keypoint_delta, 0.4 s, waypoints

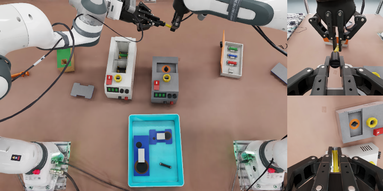R 120 756 574, -17 98 -8, -22 -12 -97, 12. L 44 729 583, 89 45 -1, -1 0 -100, 20. Camera 1054, -1 95 32, 100 1 0

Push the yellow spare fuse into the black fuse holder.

R492499495498499489504502511 L500500500500500519500500481
